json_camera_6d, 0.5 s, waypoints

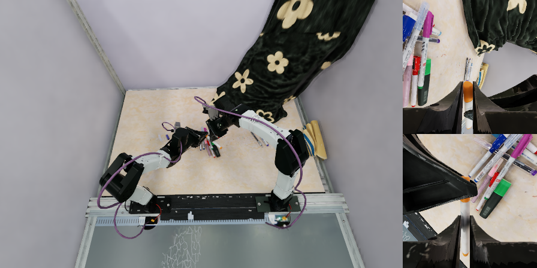R 53 21 943, -54 34 77, 66 -39 64, 12. L 16 0 969, 51 -48 71, 24 -71 -66, 13. Camera 963, -3 -50 -87
{"right": {"position": [0.053, 0.021, 0.943], "rotation": [-0.516, -0.857, 0.011, 0.665, -0.392, 0.636], "gripper": 0.012}, "left": {"position": [0.016, 0.000, 0.969], "rotation": [-0.825, -0.507, 0.248, 0.240, -0.713, -0.658], "gripper": 0.013}}

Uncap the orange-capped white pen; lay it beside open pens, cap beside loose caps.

{"right": {"position": [0.087, 0.049, 0.925], "rotation": [-0.515, -0.857, 0.018, 0.667, -0.387, 0.636], "gripper": 0.000}, "left": {"position": [-0.022, -0.032, 0.987], "rotation": [-0.823, -0.506, 0.259, 0.231, -0.714, -0.661], "gripper": 0.000}}
